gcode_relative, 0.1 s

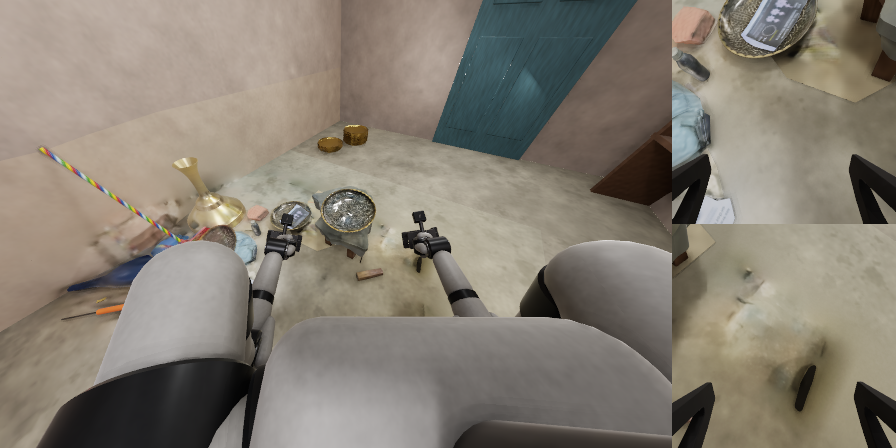R 592 -282 303, 75 -14 -65, 1 -97 23, 89. L 584 280 291, 72 13 -68, -4 -97 -23, 89. Base. Camera 64 60 923, 69 0 -72, 0 -100 0

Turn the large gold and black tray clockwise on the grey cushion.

M100 (base) 4.8 -1.3 0.3
